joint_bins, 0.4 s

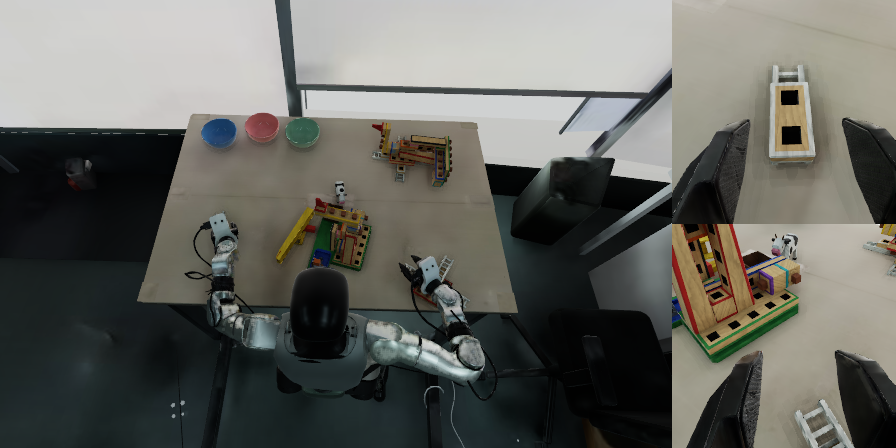R joints 34 -79 -10 -15 68 -12 29, 257 -232 126, 78 54 -31, 57 -82 0, 41. L joints -27 47 5 13 -53 41 25, 381 355 61, 78 37 -50, 42 -91 0, 52. Camera -180 -18 1139, 48 0 -88, 4 -100 2

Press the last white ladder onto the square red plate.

128 128 128 128 128 128 128 135 115 120 118 164 144 105 111 166
